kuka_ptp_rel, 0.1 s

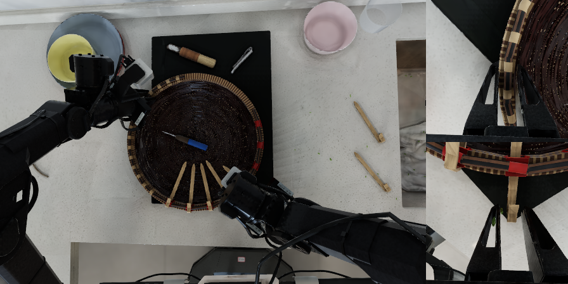R joints 56 110 -58 17 -18 6, 207 -62 62, 11 11 -99, 73 -68 0, 21. L joints -13 119 -81 11 -11 34, 454 182 47, 31 -35 -88, -75 -66 0, 14. Camera 297 -26 706, 6 9 -99, -6 -99 -10

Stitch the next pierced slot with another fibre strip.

R: PTP_REL {A1 -0.21, A2 0.48, A3 -2.36, A4 0.29, A5 0.04, A6 -0.49}
R: GRIP(21.8)
L: GRIP(0.0)
